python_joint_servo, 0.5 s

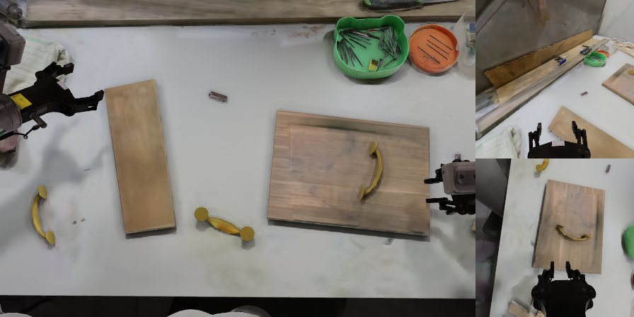R joints 43 58 -52 -88 8 -3 79, 382 -214 91, -11 51 -86, 93 35 9, 26. L joints 24 27 -45 -111 -2 37 -66, 360 427 147, 74 -31 -59, -40 -92 -2, 71. Camera 141 43 866, 24 11 -97, 32 -95 -3
right.servo_j([0.753, 1.006, -0.916, -1.538, 0.145, -0.046, 1.382])
right.gripper.move(0.026)
left.servo_j([0.417, 0.471, -0.789, -1.939, -0.039, 0.644, -1.154])
left.gripper.move(0.071)

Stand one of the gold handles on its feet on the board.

right.servo_j([1.070, 0.860, -1.293, -1.448, 0.109, -0.274, 1.390])
right.gripper.move(0.025)
